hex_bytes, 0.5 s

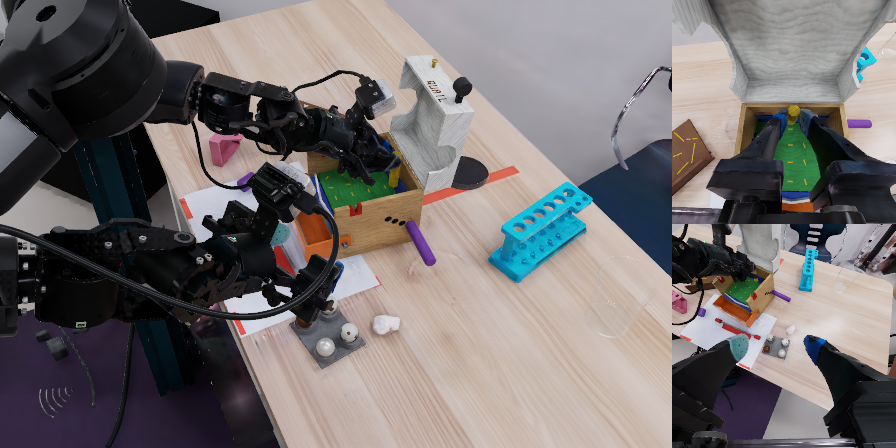R -27 552 479, 53 58 62, 76 1 -65, 69. L 84 657 751, 78 57 26, 31 2 -95, 14. Camera 771, 0 73 69, 100 0 0

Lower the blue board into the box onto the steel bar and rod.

8008008008008008004258138017FC7FF8137FDAD5
